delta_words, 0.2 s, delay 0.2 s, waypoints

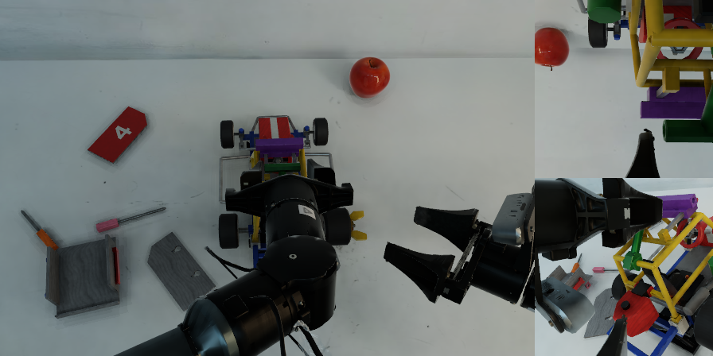R 176 489 225, -81 25 54, 59 41 69, 91. L 23 475 308, -3 52 85, -100 1 -4, 57. Camera 684, 0 85 53, 100 0 0

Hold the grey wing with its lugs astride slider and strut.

R down 1 tipaway 0 open 1 L left 9 up 34 away 11 tipnear 3 ccw 9 tipright 9 close 1
